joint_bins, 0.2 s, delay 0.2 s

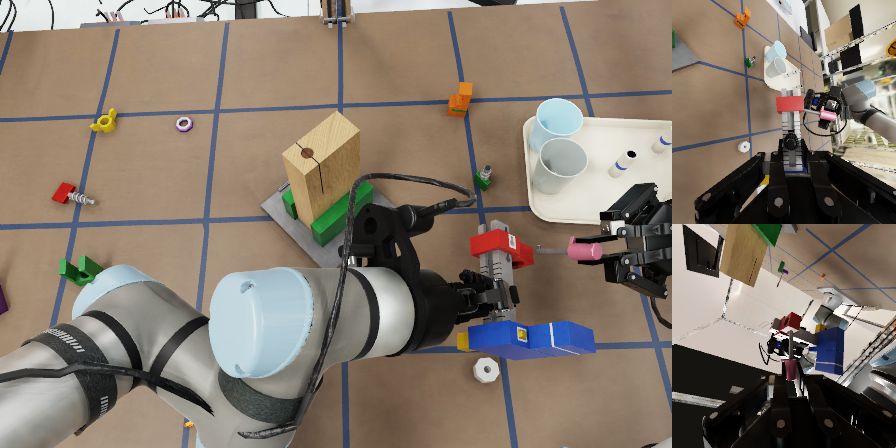R joints 52 -68 108 -24 -52 323, 365 -282 287, -19 96 21, -89 -8 -45, 18. L joints -125 -95 -124 -7 61 -48, 320 -176 263, 22 -75 -63, -7 -65 75, 27. Camera 170 -22 809, 41 3 -91, -2 -100 -4

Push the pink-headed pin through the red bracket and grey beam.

132 130 131 131 132 124 1 128 128 128 128 128 128 0
